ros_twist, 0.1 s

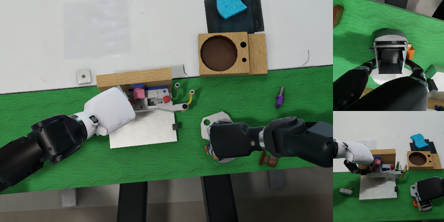R 377 -126 33, 27 6 -96, -27 96 -2, 53, tips 6 87 175, 8 157 188, -6 94 121, -25 98 124, -43 98 120. L 421 123 168, -12 10 -99, 45 -88 -14, 0, tips 4 124 160, 5 151 165, 14 113 108, 34 116 106, 51 119 104. Camera 306 23 1218, 13 -1 -99, -5 -100 0

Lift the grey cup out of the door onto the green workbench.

right_twist: {linear: {x: 0.003, y: 0.001, z: -0.027}, angular: {x: 0.00, y: 0.00, z: 0.00}}
right_gripper: {position: 0.006}
right_thumb: {thumb_x: 0.000, thumb_y: 0.000, thumb_z: 0.000}
right_index: {index_x: 0.000, index_y: 0.000, index_z: 0.000}
right_middle: {middle_x: 0.000, middle_y: 0.000, middle_z: 0.000}
right_ring: {ring_x: 0.000, ring_y: 0.000, ring_z: 0.000}
right_little: {little_x: 0.000, little_y: 0.000, little_z: 0.000}
left_twist: {linear: {x: 0.000, y: 0.000, z: 0.000}, angular: {x: 0.00, y: 0.00, z: 0.00}}
left_gripper: {position: 0.000}
left_thumb: {thumb_x: 0.000, thumb_y: 0.000, thumb_z: 0.000}
left_index: {index_x: 0.000, index_y: 0.000, index_z: 0.000}
left_middle: {middle_x: 0.000, middle_y: 0.000, middle_z: 0.000}
left_ring: {ring_x: 0.000, ring_y: 0.000, ring_z: 0.000}
left_little: {little_x: 0.000, little_y: 0.000, little_z: 0.000}
